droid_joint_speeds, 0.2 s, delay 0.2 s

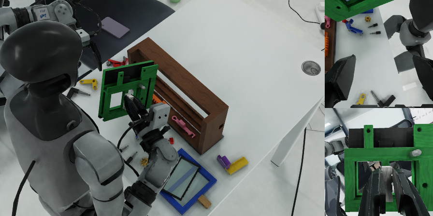R joints 2 -16 -2 -31 46 35 58, 194 -15 208, 26 94 23, 89 -14 -44, 13. L joints -47 98 -49 -9 -55 -5 -81, 182 150 183, -25 -75 -61, -97 24 11, 79. Camera -168 -475 1054, 40 38 -84, 69 -72 0

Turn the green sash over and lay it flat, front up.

[0.00, 0.00, 0.00, 0.00, 0.00, 0.00, 0.00, 1.00, 0.06, 0.09, -0.01, -0.09, 0.22, -0.11, 0.13, 0.01]
